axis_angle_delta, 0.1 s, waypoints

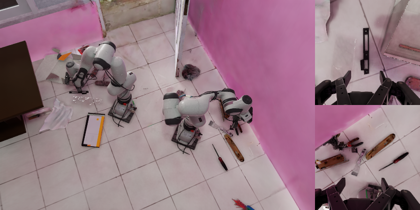R 63 -592 313, -1 0 -100, -98 -21 1, 89. L -39 718 92, 0 1 -100, 91 42 0, 74. Camera -909 -379 2214, 41 17 -90, 39 -92 1

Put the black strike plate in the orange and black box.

right position: 0.0 0.0 0.0; rotation: -0.73 -0.65 0.21 0.2
left position: 0.0 -0.1 -0.3; rotation: -0.69 -0.30 -0.66 0.8; gripper: 7.2
